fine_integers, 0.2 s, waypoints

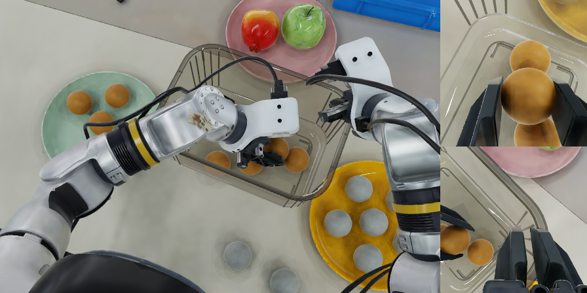R 397 -101 118, 43 40 -81, 67 -74 -1, 7. L 336 -48 45, 21 -65 -73, -94 -33 3, 34. Camera 68 -43 695, 35 12 -93, 33 -94 0
39670,-10109,11848,-26012,-9916,-8439,662,33551,-4843,4523,21000,-14778,8066,3366

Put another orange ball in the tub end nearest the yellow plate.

39671,-10108,11849,-25993,-9921,-8436,0,33648,-5561,3620,20918,-14968,8204,2334
